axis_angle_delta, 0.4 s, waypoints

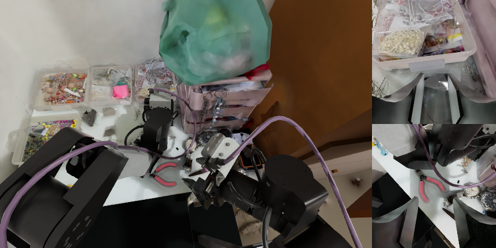R 218 -91 152, 65 67 -37, 72 -70 0, 52. L 486 -40 17, 97 -14 -22, -14 -99 0, 34. Camera 122 -27 564, 46 -14 -88, -16 -98 8

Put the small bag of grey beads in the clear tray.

right position: 0.0 0.0 0.0; rotation: 0.09 0.79 0.60 0.1; gripper: 5.2
left position: -0.2 0.1 2.7; rotation: 0.78 0.63 0.00 0.9; gripper: 1.8
